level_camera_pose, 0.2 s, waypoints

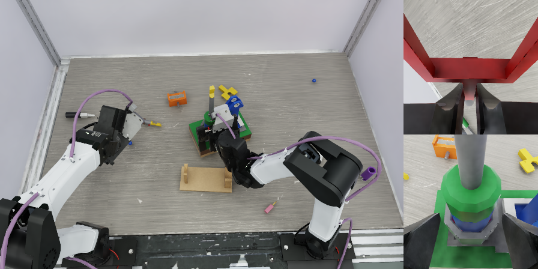R 23 873 539, -35 23 91, 93 0 36, 76. L -296 851 446, -20 84 51, 74 47 -49, 12. Camera 959, -1 86 51, 100 1 0
R506718385465523591593500536076 L426713361480584551574547451012

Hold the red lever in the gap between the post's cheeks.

R508717381465523591593500536076 L432708365485575565589539475000
